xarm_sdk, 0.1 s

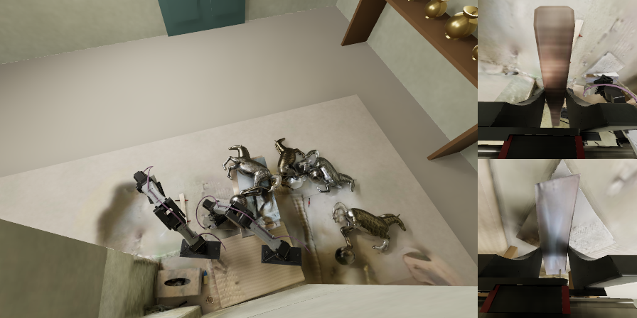R 235 136 67, -7 -1 -100, 74 67 -5, 53. L 239 502 335, 12 7 -99, 51 -86 0, 42. Camera -163 3 1672, 47 3 -88, 7 -100 0
right.set_servo_cartesian([234.5, 135.9, 67.3, -176.9, -2.4, 132.3])
right.set_gripper_position(516)
left.set_servo_cartesian([239.3, 502.2, 335.1, 179.9, -8.1, 30.8])
left.set_gripper_position(411)

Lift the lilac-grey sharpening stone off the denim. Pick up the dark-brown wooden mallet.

right.set_servo_cartesian([252.7, 131.6, 58.1, -178.7, -0.6, 131.8])
right.set_gripper_position(138)
left.set_servo_cartesian([242.6, 503.5, 351.1, 179.9, -10.7, 30.4])
left.set_gripper_position(0)
